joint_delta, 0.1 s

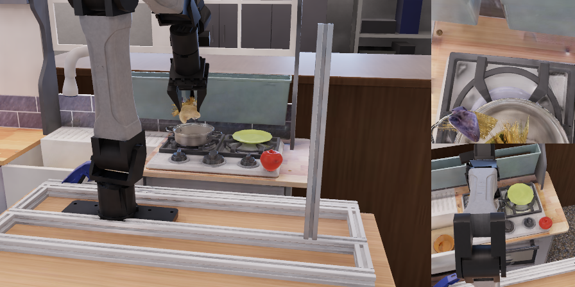R joints -10 87 66 -41 -8 -15, 327 -47 101, 47 5 -88, 12 -99 0, 34. Camera -677 -299 379, 93 17 -33, 18 -98 0

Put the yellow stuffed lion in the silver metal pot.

R499546464578500498489
